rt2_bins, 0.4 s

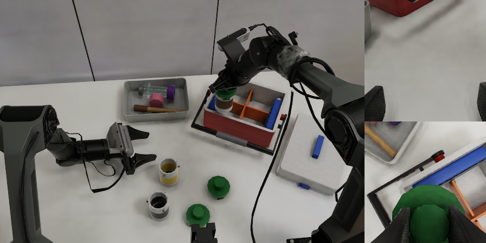R 424 -149 199, 41 24 -88, 51 -86 0, 28. L 352 72 34, 19 -92 -34, -98 -21 0, 71. Camera -211 34 919, 58 -6 -81, -10 -99 0

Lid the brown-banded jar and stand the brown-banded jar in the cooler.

0 131 118 118 128 128 124 255 128 128 128 128 128 128 73
